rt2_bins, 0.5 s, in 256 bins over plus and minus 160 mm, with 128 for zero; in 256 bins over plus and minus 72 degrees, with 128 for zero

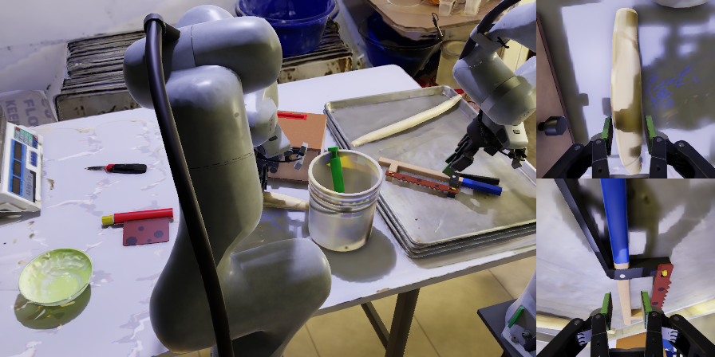R 442 -345 83, 26 31 -91, -76 66 0, 40. L 540 127 38, 0 -1 -100, -89 46 0, 44. Camera -482 407 966, 74 -22 -64, -29 -96 -1

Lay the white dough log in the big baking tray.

0 128 128 128 128 128 128 137 128 128 116 128 128 128 128
